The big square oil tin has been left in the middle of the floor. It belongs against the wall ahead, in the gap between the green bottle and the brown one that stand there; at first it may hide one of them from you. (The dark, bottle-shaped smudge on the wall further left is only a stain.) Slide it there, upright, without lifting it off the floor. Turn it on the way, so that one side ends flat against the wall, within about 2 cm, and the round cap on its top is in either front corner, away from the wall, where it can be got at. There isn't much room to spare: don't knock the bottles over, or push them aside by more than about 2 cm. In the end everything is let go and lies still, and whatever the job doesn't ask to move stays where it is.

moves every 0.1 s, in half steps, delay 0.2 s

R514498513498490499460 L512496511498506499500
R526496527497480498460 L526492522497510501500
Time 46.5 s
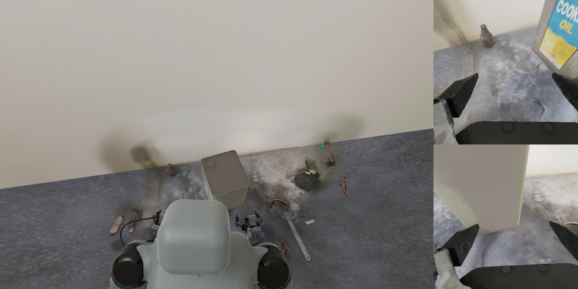C558 R537834349491557581599502510102e565760204 L431832355514553584598504481101e403761208

R547490546499474495460 L537482535498514499500
R553490556499472495460 L547478539498518499500e466530547
R548494549499478495460 L535480534500514500500e469526542
R542494552499478495460 L536482533498514499500
R539494557496474495467 L541486533497516498500
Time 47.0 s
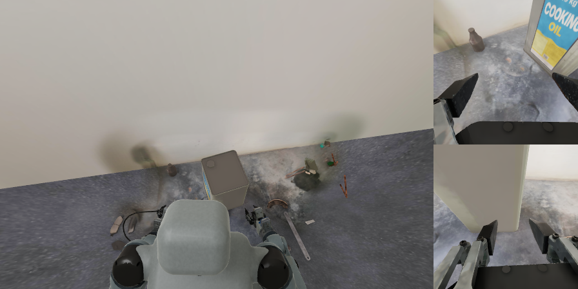C558 R545832359475560576595501531034e581761216 L439830362523555580595504470101e398766216

R544492560499478495480 L537480535498514499500
R538492562498478496494 L538482534498514499500
R532494565497474498500 L542482536498516499500
R532492565498476496500 L536484533498514499500
R526496566498476496500 L536486533497514501500e469520565
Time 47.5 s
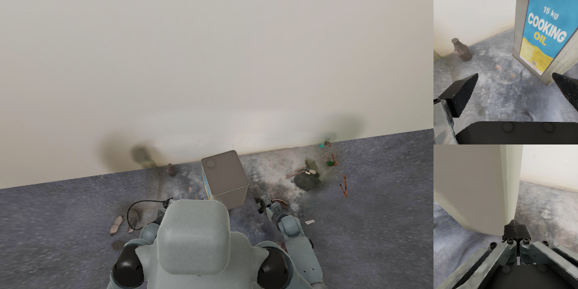C558 R551831370460562567587501550000e595762233 L448827368533558575591502459101e393772226

R515496569496474495500 L540488535496516500500e464518574
R516494567498478496500 L534486533497514501500
R505490568498476496500 L535486532498514499500
R497492570496474495500 L541486533497516498500
R496488567498478496500 L534488533497514501500e473508574
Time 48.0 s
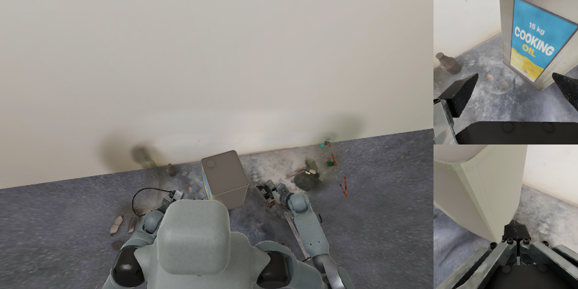C558 R554829386448565555573501569000e605762257 L457824376542560568585500448101e387777242

R486478559499478497500 L532488532497514501500e448488585
R472472556497478498500 L532490528497514501500
R470464556498480499500 L529490530499514502500
R481474540500486500500 L521494519499510502500e464478567
R481480528498490499500 L515496518499506502500e472480556
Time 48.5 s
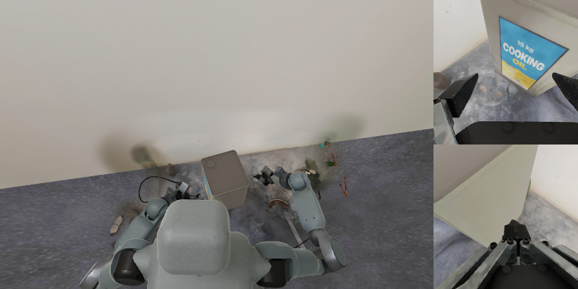C558 R550824400439568540556501583000e605763280 L467821384550561561578497438101e378777261

R478484522497490498500 L518496513499508502500
R475480523500490500500 L517496515499508502500
R483486518500492500500 L512498511
R486490513498494499500 L508498509500504500500
R491494508 L505500503e477476531
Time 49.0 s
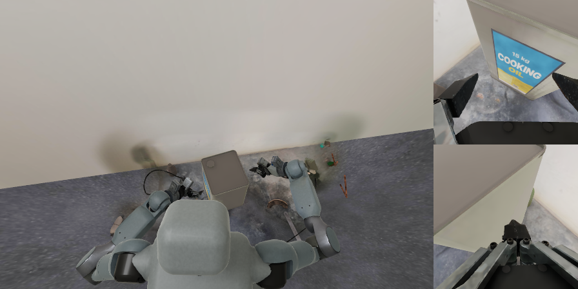C558 R544819407436569533547502588000e602763292 L471819388554563557574497433101e372773275

R492494507500498500500 L504500505e473470535
R493496505500496500500 L503500506499504502500
R489494507 L509498505
R489494507498496499500 L505500507
R488494505e502490517 L507500504497502501500e481474533
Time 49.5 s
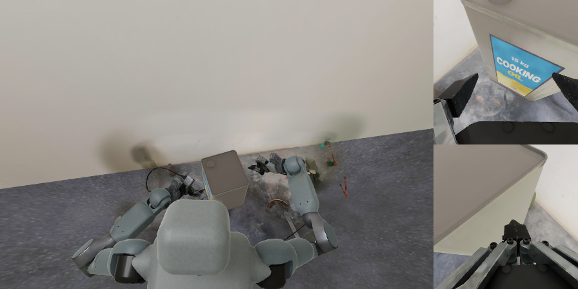C558 R542817408435570531545502589000e601762296 L473819389555562555572496431101e369769281

R494496506 L504500500e480472530
L497500505
hold
hold
hold
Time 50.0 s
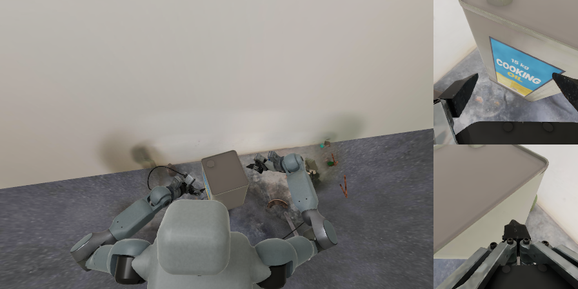C558 R540816409435570529543502590000e601761298 L474819390556564554572496431101e367766286

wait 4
R481502493 L513500505
R463502488 L523502511502502501500
R458500485 L526502511e503494534
R463500488 L521502508e497486537
R466500494500496500500 L509502501500498500500
R462500498500494500500 L498502492498494496500
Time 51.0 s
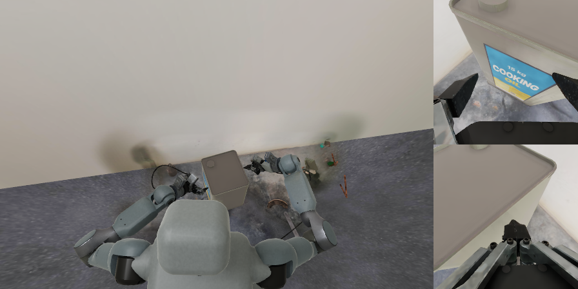C558 R535817408436570530544502590000e600762299 L479819392556563554571497430101e368766289

R441496505498486499500 L485502478495488493500e478480487
R425498510497482498500 L479500469493484492500e470470480
R414496513497480498500 L479500460493482492500
R414498513496478495500 L484500456493480489500
R422498508496480495500 L487498462494482490500
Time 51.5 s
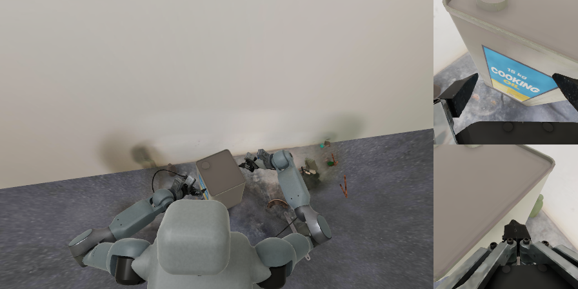C558 R527817411437573526538500592000e596763305 L473821389552563557578492438101e365763288

R423496509496482495500 L488496470494482490500e483482478
R421498509496480495500e462476566 L488496472494480487500e483480481
R426498508498482496500e468474560 L492498474496484491500
R427500506496480495500 L497498473494482490500
R422500508497478494500 L495498476493478489500
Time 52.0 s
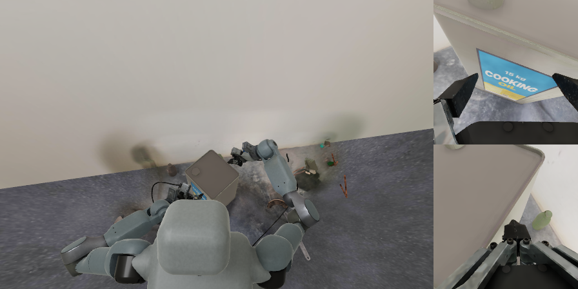C558 R509816417438577515523500597000e585759322 L468823379547563562587480455101e361760279

R431498506499482495500 L498498480494482490500
R433498503498484496500 L503496483494480490500
R431502504496484495500 L503498483494476490500
R437502501498488496500e462474541 L506496485496482491500
R436502500498488496500e461470540 L509498489494482490500
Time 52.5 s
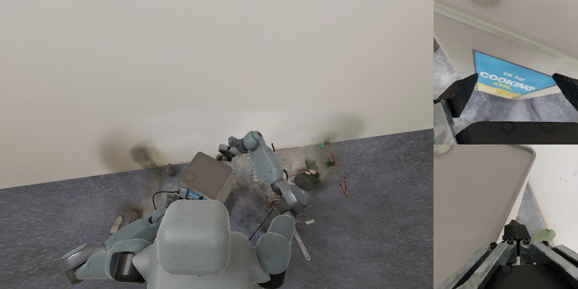C558 R494816421442581506510500600000e574754334 L466824373539563567592471474101e363763273

R435504504499484495500 L510498494494474487500
R443500502498488496500 L509496496496482491500
R444502497498488496500 L514496496494482490500
R439504502499486495500 L515498502493474489500
R449502496498490496500e459472527 L513498501496482491500
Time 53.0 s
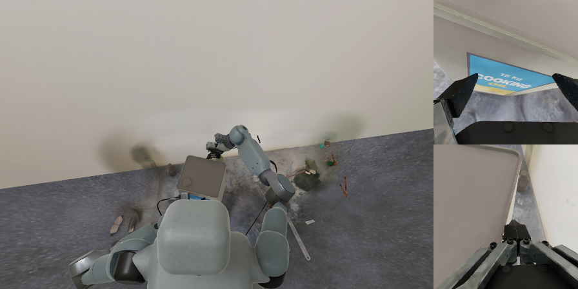C558 R480816423444583500501500600000e562748343 L468825370533565569592462491102e369770268

R458504489497490498500e466472522 L514496504498484492500
R465512496500490493500 L515500506495480493500
R458508492499490495500 L518500508495482493500
R459504488498490496500 L514500508495486493500
R480488514497494498500 L503498511498490496500
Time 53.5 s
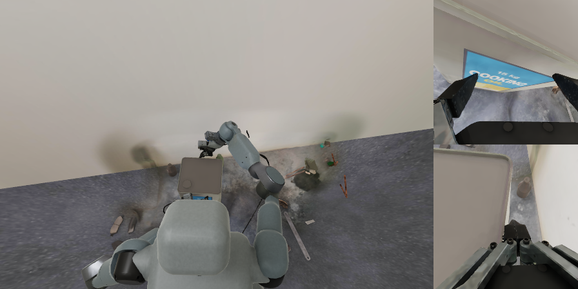C558 R470816424447585497493499600000e552743349 L472826370527566570589456507102e377777266

R491470539 L495498516
R500474535e459454518 L494498515
R513462521500506500500e505464512 L494498515
R527458513500504496500 L494498515
R520446514501502498500 L492498518
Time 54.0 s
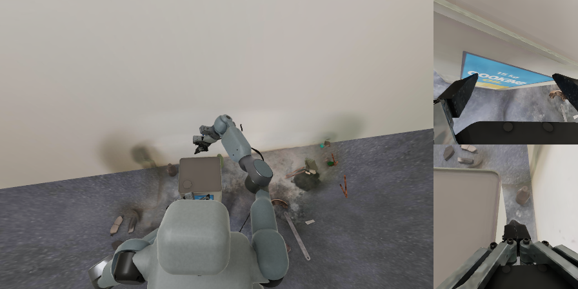C558 R466810429447585494491501600000e542735353 L474826372525566571588454512102e382780266

R505454507 L493498517
R511468502500504500500 L495498513
R515476497499508502500 L496498511
R515480497501508503500e548488498 L497498510
R507484492e536484498 L495498509
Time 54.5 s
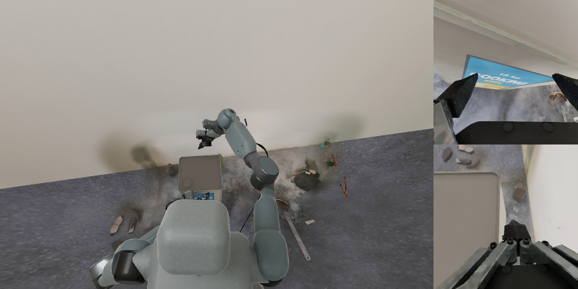C558 R471801431448586496495501600000e547730354 L473826374525566571588454513102e382781268

R511490493502502497500 L496498507
R507488495 L496500507
R505488496500502500500 L495500509
R505488496 L495498509
R503488495500502500500 L496498507
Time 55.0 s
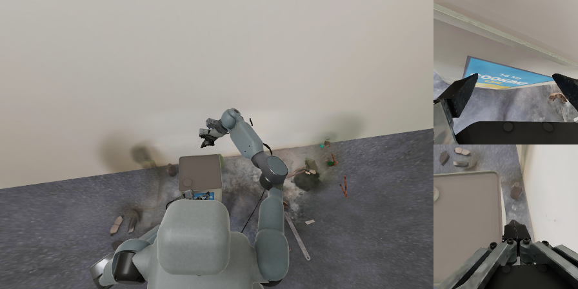C558 R474798431448585499500501600000e555728353 L473826375525566571588454513102e382781268

R499490497e513486501 L495498504
R495494497e506488501 L495498504
L495498504
L495498504
L496500502
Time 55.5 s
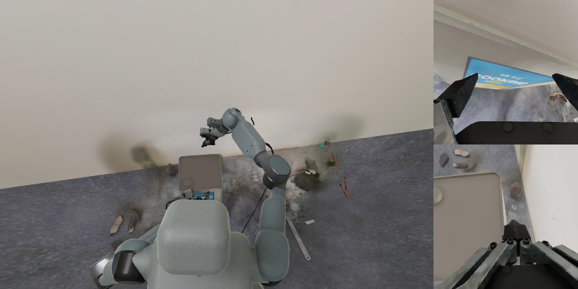C558 R475796431448585500502501600000e558727353 L473826375525566571588454513102e382781269

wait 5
R505498499501502503540 L496500514
R512496500500504504540 L495500529
R518496497499506506540 L488498553
R517494494500506507540 L481498568
R513496494500502504540 L483496553
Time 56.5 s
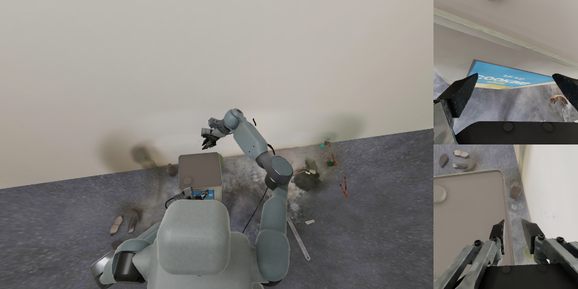C558 R477796430446584501503501600033e561727352 L472826379525567570588454513102e383781271

R512494491500502504540e531494490 L482498552
R517492487500506507535e544496484 L486500556
R523498492501504503521 L483498550
R519498488501502503510 L484498555
R517494482500504507500 L489502558e519508527
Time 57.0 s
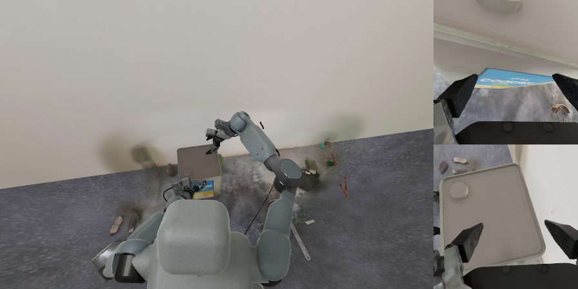C558 R483795429443582504509501600099e570728348 L466826395524566571588454513102e384782279

R516496488501504505500 L488498549e516508521
R517496487501504505500 L489498542
R518492481500506507500 L498502538
R531492479499508509500 L496498539
R527492477501506510500 L495498529
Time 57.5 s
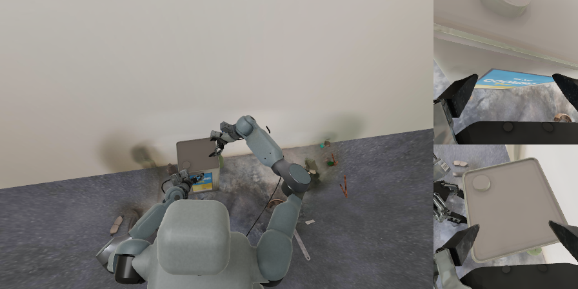C558 R488794426439579508513500599101e579730343 L465826406524566571588454513102e386782285

R524492475502506508500 L499500518
R527494474500506507500 L502500513
R526492471499506509500 L503500506
R528492472501506510500 L500498504
R531484470502508508500e549496455 L503494488
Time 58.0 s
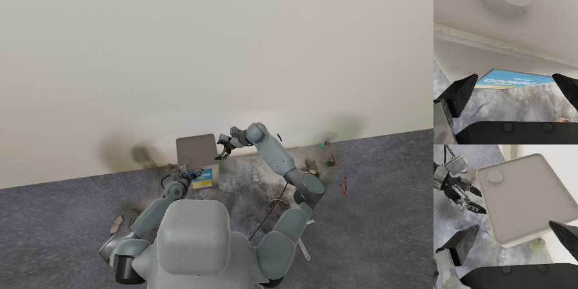C558 R496792420434574512519501598101e592733333 L464826410524567570588454513102e387783287

R532476468501508510500e550490453 L506490469
R540458459501508510500 L514470436
R547444451502510513500 L520452414
R541444457503508511500 L523448421e492502449
R531456463502506508500 L520456433e497504457
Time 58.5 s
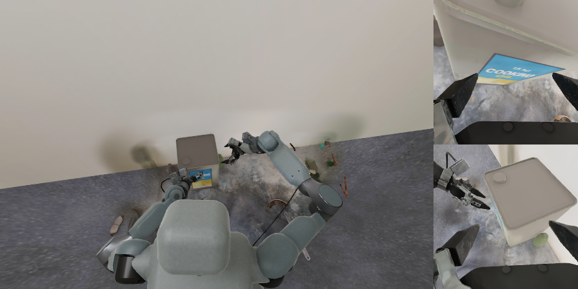C558 R505786412429568518527502596101e603732322 L464823403523567571588455514102e386782284

R512476479 L513478461
R504492493 L509490484
R497498498 L502498497
R497498501 L502500497
R497498501 L505500496
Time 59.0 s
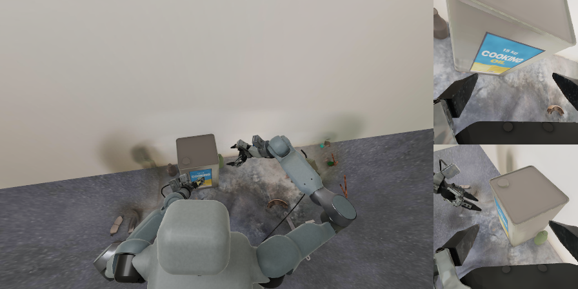C558 R511779406427565522530502595101e610730312 L466816393524566571588454513102e385783277

L505500496
L504500498
L504502498
L504502498
hold
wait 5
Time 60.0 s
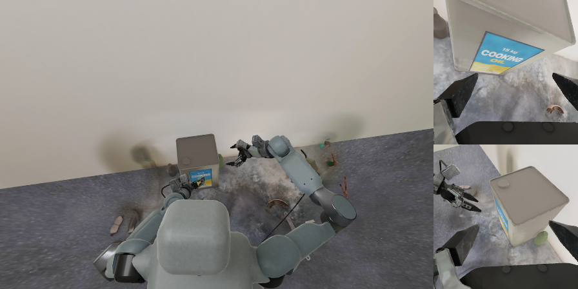C558 R510779406427565522530502595101e610730312 L467816392524566571588454513102e385783277

hold
hold
hold
hold
hold
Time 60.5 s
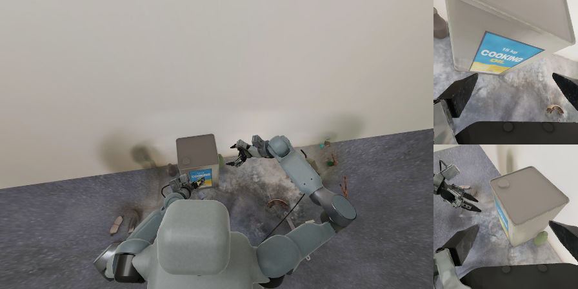C558 R510779406427565522530502595101e610730312 L467816392524566571588454513102e385783277

hold
hold
hold
hold
hold
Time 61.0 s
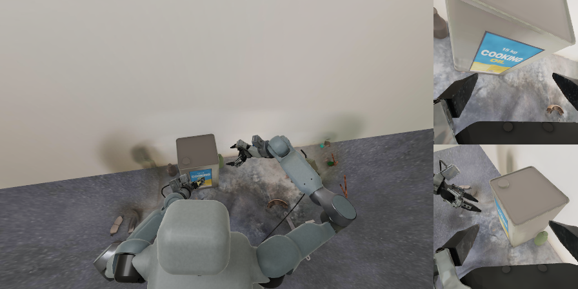C558 R510779406427565522530502595101e610730312 L467816392524566571588454513102e385783277

done
